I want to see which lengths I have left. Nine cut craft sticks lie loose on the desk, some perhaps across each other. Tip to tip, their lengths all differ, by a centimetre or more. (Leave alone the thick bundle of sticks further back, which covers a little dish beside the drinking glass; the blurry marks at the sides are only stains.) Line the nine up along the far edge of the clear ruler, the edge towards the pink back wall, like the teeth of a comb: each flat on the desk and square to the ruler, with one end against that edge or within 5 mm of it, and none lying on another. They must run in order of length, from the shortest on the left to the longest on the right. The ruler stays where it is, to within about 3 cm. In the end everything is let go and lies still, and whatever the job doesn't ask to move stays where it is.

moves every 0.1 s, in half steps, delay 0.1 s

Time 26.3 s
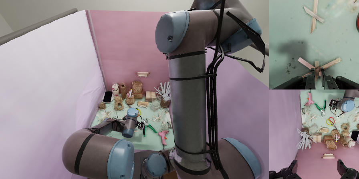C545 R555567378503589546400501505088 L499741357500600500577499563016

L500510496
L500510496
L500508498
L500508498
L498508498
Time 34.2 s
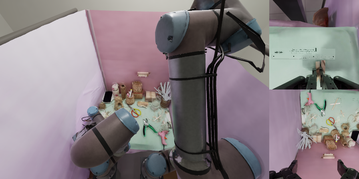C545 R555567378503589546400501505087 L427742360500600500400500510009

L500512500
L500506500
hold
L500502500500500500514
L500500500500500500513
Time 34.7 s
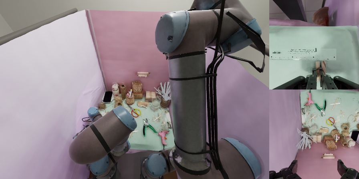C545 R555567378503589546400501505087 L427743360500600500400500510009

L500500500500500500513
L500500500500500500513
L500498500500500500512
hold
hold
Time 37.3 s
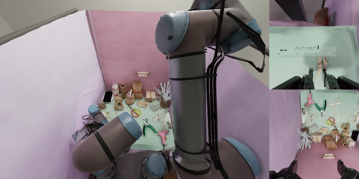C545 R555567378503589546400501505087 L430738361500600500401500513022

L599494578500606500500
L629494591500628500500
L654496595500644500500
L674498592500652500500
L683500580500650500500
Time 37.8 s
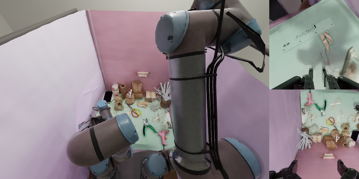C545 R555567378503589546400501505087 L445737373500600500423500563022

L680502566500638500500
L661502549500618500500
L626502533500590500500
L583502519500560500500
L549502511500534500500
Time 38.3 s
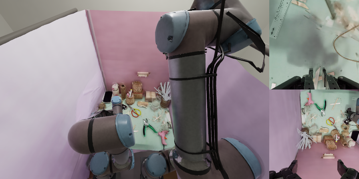C545 R555567378503589546400501505087 L469737382500600500479500598022

L524502507500518500500
L512502503500508500500
L504502502
hold
hold
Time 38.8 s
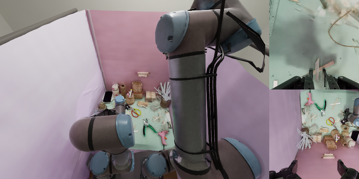C545 R555567378503589546400501505087 L474737383500600500490500599022

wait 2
L500506500
L500510500
L500514498
L500516498
L500516498500502500500
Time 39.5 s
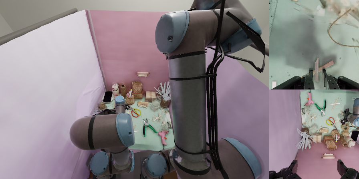C545 R555567378503589546400501505087 L474738384500600500490500600022

L500516498
L500514498
L500512498
L500510498500500500494
L500510496500500500494
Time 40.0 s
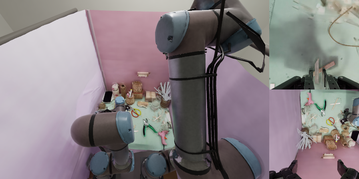C545 R555567378503589546400501505087 L474740384500600500491500600022

L500510496500500500494
L500510496
L500510498
L500510498
L500510498
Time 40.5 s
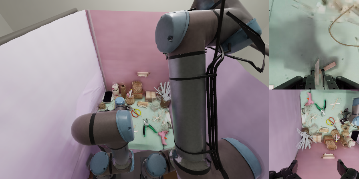C545 R555567378503589546400501505087 L474742383500600500491500600016

L500510498
L500508498
L500508498
L500508498
L500508498
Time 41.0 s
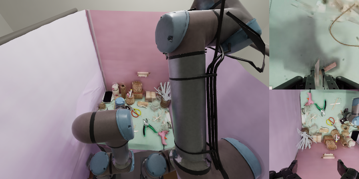C545 R555567378503589546400501505087 L474743384500600500491500600016

L500506498
L500504498
L500504498
hold
hold
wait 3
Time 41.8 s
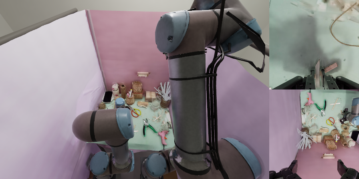C545 R555567378503589546400501505087 L474744383500600500491500600016

hold
L500498500500500500483
L500498500500500500483
L500498500500500500483
hold
L500498500500500500491
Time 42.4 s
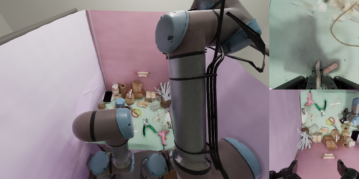C545 R555567378503589546400501505087 L474744383500600500491500600009

L500500500500500500492
L500500502500500500492
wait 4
L500490498
L500476498
L494466496
L490458495
L488464495
L490474495
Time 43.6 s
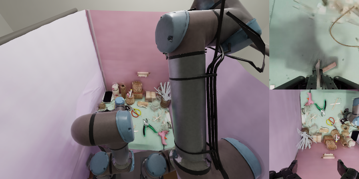C545 R555567378503589546400501505087 L474740383500600500491500600008

L494484496
L496490498
L498494498
L498496500
hold
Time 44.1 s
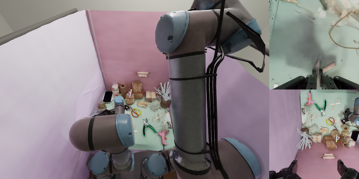C545 R555567378503589546400501505087 L473738382500600500491500600008

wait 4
L494500498500494500492
L474500494500480500492
L445498487500458500492
L414498475500432500492
L384496461498406500492
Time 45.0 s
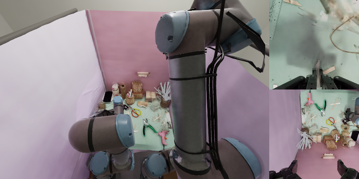C545 R555567378503589546400501505087 L470737382500600500484500599008

L363498448498384500492
L352498434498368500492
L349500423500360500492
L355502414500358500492
L369504411500364500492
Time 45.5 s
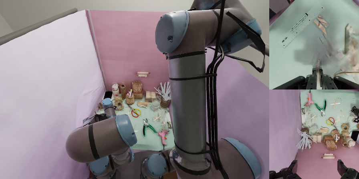C545 R555567378503589546400501505087 L449737375500600500431500572008

L389506414500374500492
L412508425500394500492
L437506442500420500492
L462506462500448500492
L479504477500470500492
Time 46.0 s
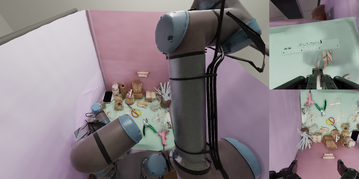C545 R555567378503589546400501505087 L433737363500600500402500520008

L489502487500484500492
L496502492498492500492
L498502496
hold
hold
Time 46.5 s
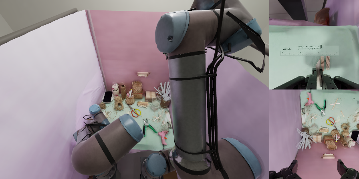C545 R555567378503589546400501505087 L431738361500600500401500510008

hold
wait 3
L502508502
L502516502
L500522502
L502526500
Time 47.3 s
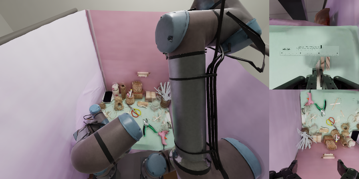C545 R555567378503589546400501505087 L431738361500600499400500510008

L500526498
L500526498
L500524498
L500518498
L500512500
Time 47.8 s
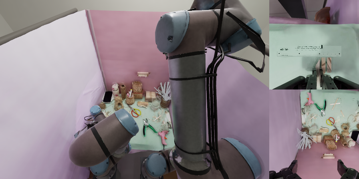C545 R555567378503589546400501505087 L431742361500600499401500510008

L500506500
L502504500
L502502498502500500514
L502502498502500500513
L502502498502500500513
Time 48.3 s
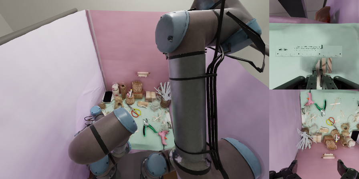C545 R555567378503589546400501505087 L431743361500600500401500510008

L500500500500500500513
L500500500500500500512
hold
hold
hold
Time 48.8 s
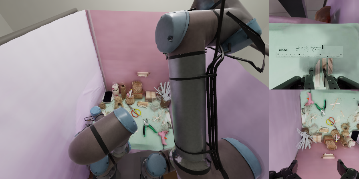C545 R555567378503589546400501505087 L431743361500600500401500510022

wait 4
L500490500
L500480500
L506470502
L512462503
L512470503
L510478503
L506488502
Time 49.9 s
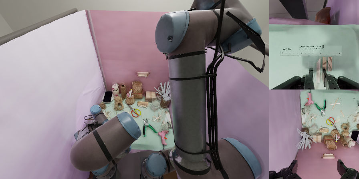C545 R555567378503589546400501505087 L432740361500600500401500510022

L504494502
L502496500
hold
hold
hold
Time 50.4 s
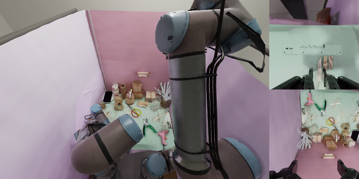C545 R555567378503589546400501505087 L433738361500600500401500510022

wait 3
L500500504
L507498514
L516494527500496500500
L527490547500494500500
L542484566500490500500
L559482583500488498500
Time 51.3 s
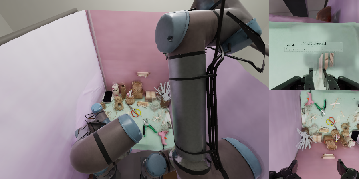C545 R555567378503589546400501505087 L435737364500600500400500509022

L580478600500484498500
L603478612500482498500
L627478623500480500500
L654480627500480500500
L682482628500478500500
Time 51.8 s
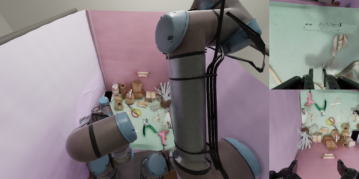C545 R555567378503589546400501505087 L447734379500600500400500501022

L709486620500476500500
L735490611500476500500
L689496579500482500500
L704500566500482500500
L721504551500480500500
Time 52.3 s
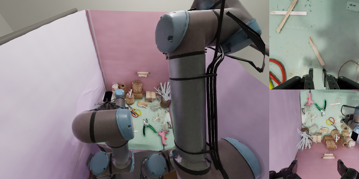C545 R555567378503589546400501505087 L476732397500600500401500489022

L751506540500480500500
L704506526500484500500
L717510512500482500500
L724512495500482500500
L741516478500482500500
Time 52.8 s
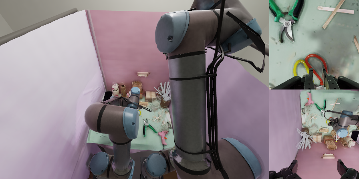C545 R555567378503589546400501505087 L508733403500600500402500480022

L748520464498482500500
L742520450498482500500
L721522443498484500500
L691520441500486500500
L653518445500490500500
